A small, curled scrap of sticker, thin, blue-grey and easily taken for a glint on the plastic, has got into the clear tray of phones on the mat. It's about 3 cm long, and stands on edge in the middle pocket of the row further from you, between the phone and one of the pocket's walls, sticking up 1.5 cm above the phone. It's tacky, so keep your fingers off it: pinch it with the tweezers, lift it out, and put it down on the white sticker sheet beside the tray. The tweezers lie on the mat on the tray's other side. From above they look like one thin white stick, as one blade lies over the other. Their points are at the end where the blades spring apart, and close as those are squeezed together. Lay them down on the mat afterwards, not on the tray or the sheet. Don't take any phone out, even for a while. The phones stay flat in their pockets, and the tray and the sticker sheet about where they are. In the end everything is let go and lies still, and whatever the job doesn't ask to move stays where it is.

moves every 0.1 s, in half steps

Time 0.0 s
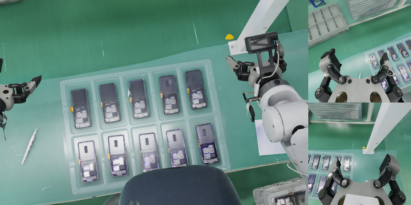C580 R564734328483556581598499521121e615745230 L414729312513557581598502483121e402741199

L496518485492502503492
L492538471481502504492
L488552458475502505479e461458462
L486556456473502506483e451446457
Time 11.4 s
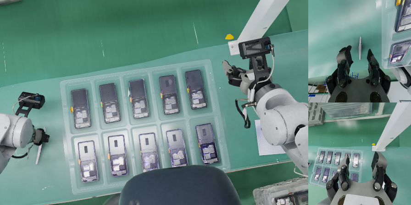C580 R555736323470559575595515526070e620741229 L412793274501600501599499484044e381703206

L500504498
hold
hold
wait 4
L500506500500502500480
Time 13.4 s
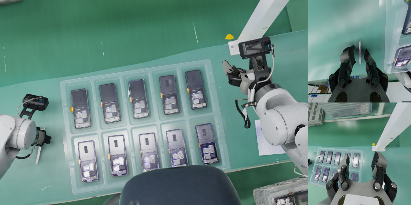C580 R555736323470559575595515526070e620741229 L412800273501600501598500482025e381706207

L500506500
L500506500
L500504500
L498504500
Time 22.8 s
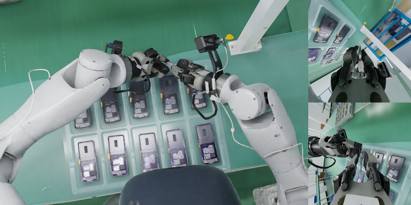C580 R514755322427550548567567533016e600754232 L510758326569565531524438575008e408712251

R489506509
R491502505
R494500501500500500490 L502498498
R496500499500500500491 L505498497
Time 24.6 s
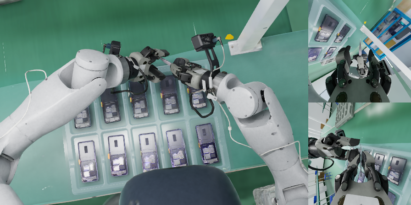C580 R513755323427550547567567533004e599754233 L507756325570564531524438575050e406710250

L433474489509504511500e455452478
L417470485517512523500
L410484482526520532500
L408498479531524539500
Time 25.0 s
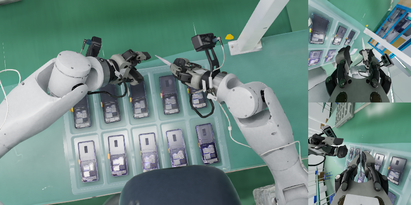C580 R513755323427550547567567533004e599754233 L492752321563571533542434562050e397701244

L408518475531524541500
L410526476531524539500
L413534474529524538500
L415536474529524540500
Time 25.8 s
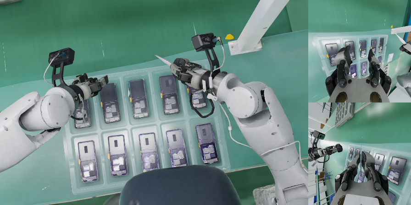C580 R513755323427550547567567533004e599754233 L459764312534579551589456508050e384691226

L416540468529522538500
L417538469527524538500
L415538470529524538500
L415538470529522538500
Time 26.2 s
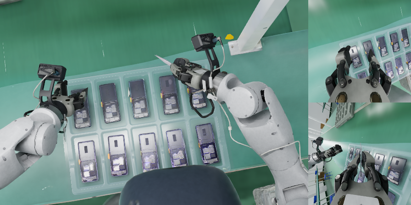C580 R513755323427550547567567533004e599754233 L443771307523574563597484484050e380690214

L431534472522518531500
L447530475515514522500
L471516488509506511500
L485510492
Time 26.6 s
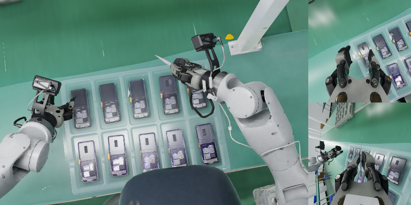C580 R513755323427550547567567533004e599754233 L435775304519571568597499475050e379690208

L494502499
L496500499
L496500499
L496500499
L496500499
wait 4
R490504497497500494500
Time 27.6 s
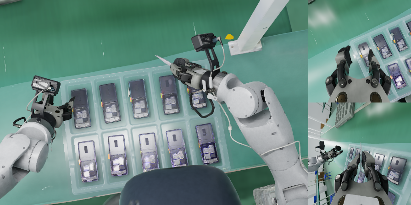C580 R513755323428551547568566532004e598753234 L434775304518570569597499475050e379690208

R481510491492498485500
R466514485489494476500
R458514484488492470500
R452514483486490468500
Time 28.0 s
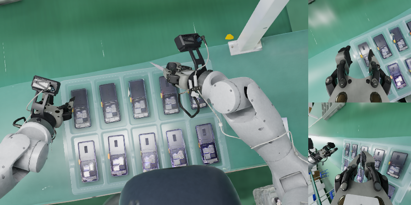C580 R507760320437567539578556529004e596750243 L434775304518570569597499475050e379690208

R452512485486490470500
R452514485488492470500
R452514485488492468500
R450516483486490468500e458434583
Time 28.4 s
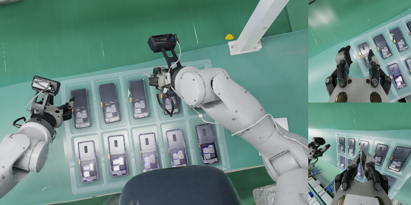C580 R498764316452583527587541528004e588741258 L434775304518570569597499475050e379690208

R452514485486490468500e455426581
R457516488488492466500
R455516488488492466500
R454518486486492468500
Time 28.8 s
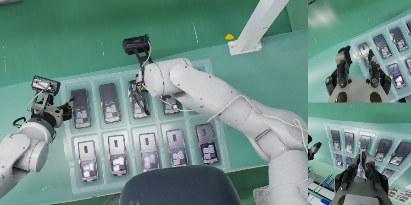C580 R490768312471595515593523529004e577728271 L434775304518570569597499475050e379690208

R459518488488492470500
R474512496495494479500
R484514498496496483500
R487518494496498487500e466464512
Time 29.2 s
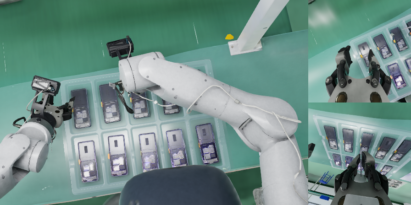C580 R485772310484598508594512532004e567718277 L434775304518570569597499475050e379690208

R486518496496496487500
R492516501497498490500
R492512497499498494500
R495512495e491480505
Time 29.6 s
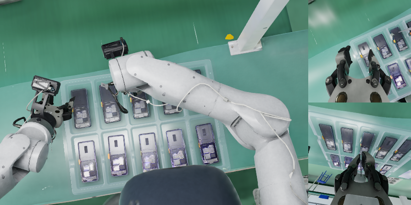C580 R483774310489599505594508533004e562714277 L434775304518570569597499475050e379690208

R498512498e497476508
R505512507
R503514506
R500512502
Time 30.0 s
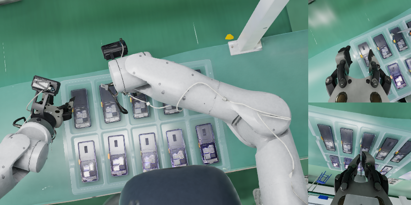C580 R484776310490599506594507533004e562712278 L434775304518570569597499475050e379690208

R500508498e497488504
R498504498e497486504
R503500505
hold
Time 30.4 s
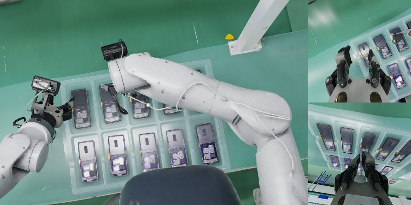C580 R484777310490599506594507533004e562710279 L434775304518570569597499475050e379690208

hold
hold
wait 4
R500504502
R502510502
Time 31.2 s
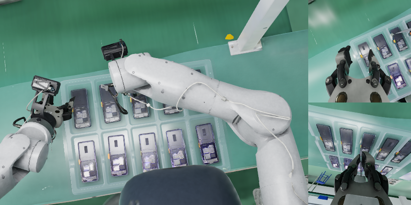C580 R484777310490599506594507533004e562710279 L434775304518570569597499475050e379690208

R502512502
R502514502e495488503
R502508502e495486503
R505500507
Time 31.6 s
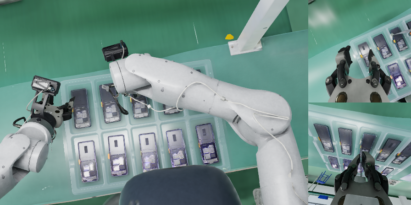C580 R484780310490599506594508533004e563709279 L434775304518570569597499475050e379690208

R501498504
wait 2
R501500504
R501500506
R501502504
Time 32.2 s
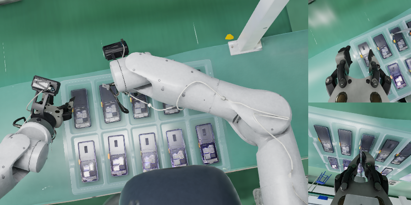C580 R484779311490599506594507533004e563709279 L434775304518570569597499475050e379690208

hold
R498504500e495484503
R498506500e495484503
R501506504
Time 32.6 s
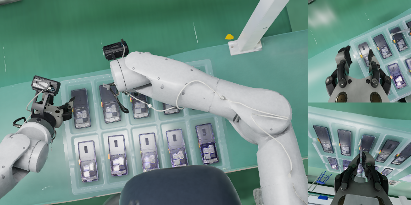C580 R484780311490599506594507533004e562707279 L434775304518570569597499475050e379690208

R500506500
R498504498
R498504498
R498502498
R498502498
R499502496
R498502498
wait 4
R498502500
R498504500
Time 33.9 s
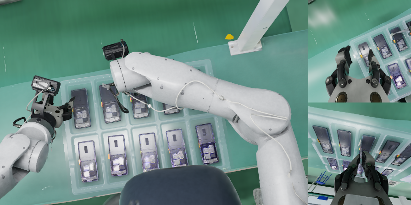C580 R484781311490599506594507533004e562708279 L434775304518570569597499475050e379690208

R498506500
R500506500
R500504500
R500504502e494488501
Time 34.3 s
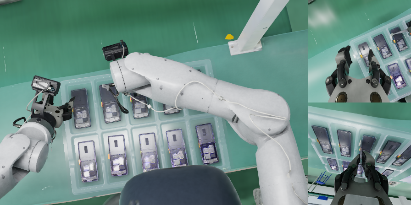C580 R484782311490599506594508533004e562708279 L434775304518570569597499475050e379690208

Re494488501
R501498504
R501498504
hold
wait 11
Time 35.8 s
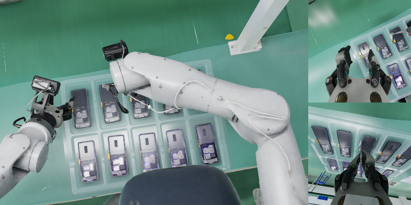C580 R484782311490599506594507533004e561706279 L434775304518570569597499475050e379690208

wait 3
R500488500
R500478500
R498464498
R497456495
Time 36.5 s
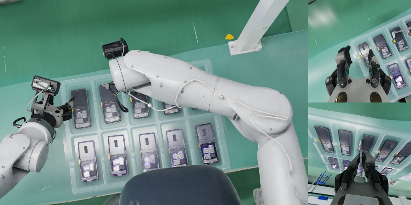C580 R484778312491599506594507533004e562704280 L434775304518570569597499475050e379690208

R496458497
R498466498
R498482498e498476502
R498494498e498484502
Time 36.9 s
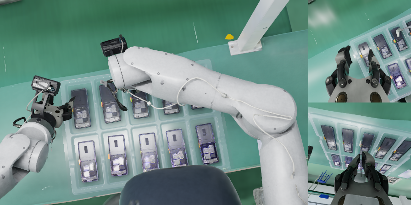C580 R484772312490599506594508533004e562700281 L434775304518570569597499475050e379690208

hold
hold
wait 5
R521494493500500500507
R544488486
